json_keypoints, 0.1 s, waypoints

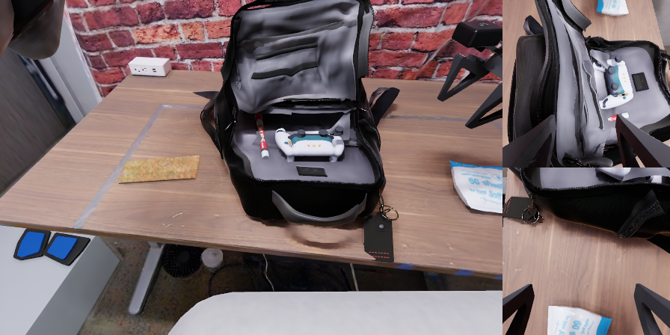R 439 -300 205, 0 41 -91, 100 -1 -1, 84. L 602 60 350, -9 -72 -68, -99 13 -1, 52. Base. Camera 64 61 441, 70 0 -71, 0 -100 0
{"right": {"points": [439.8, -348.3, 315.1, 387.6, -299.2, 205.8, 491.2, -300.0, 205.1]}, "left": {"points": [612.8, 146.8, 432.5, 566.6, 64.7, 350.0, 637.5, 55.1, 350.9]}, "base": [0.0, 0.0, 0.000]}

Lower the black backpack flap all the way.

{"right": {"points": [439.4, -347.7, 315.3, 387.4, -299.3, 205.5, 491.7, -299.8, 205.4]}, "left": {"points": [620.9, 146.4, 428.6, 574.2, 61.1, 349.4, 646.6, 53.3, 348.6]}, "base": [-0.1, 0.0, -0.001]}
